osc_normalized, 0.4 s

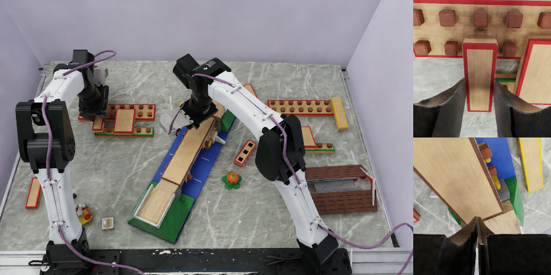R 404 -13 122, 8 17 -98, 73 67 17, 0. L 460 319 46, 28 -2 -96, 0 -100 2, 31. Camera -189 9 974, 52 -4 -85, -2 -100 3

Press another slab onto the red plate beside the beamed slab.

[0.000, 0.000, 0.000, 0.000, 0.000, 0.000, 1.00, 0.001, -0.003, -0.037, 0.000, 0.000, 0.000, 1.00]
